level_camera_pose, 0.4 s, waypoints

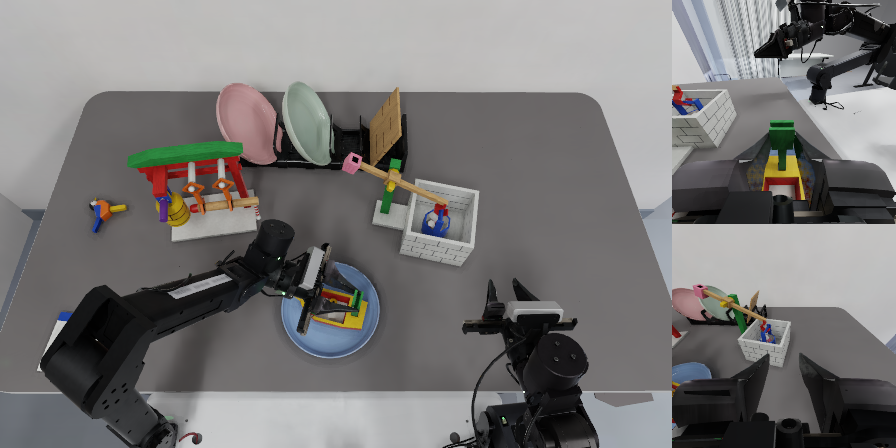R 289 691 232, -2 34 94, 100 1 2, 39. L 40 760 228, 93 28 -25, -25 -1 -97, 28. Camera 880, 1 89 45, 100 -1 0
R572673308498534594600501502039 L510690307593528475475499403028

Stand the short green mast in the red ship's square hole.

R572673308498534594600501502040 L510693307593528475474498403000
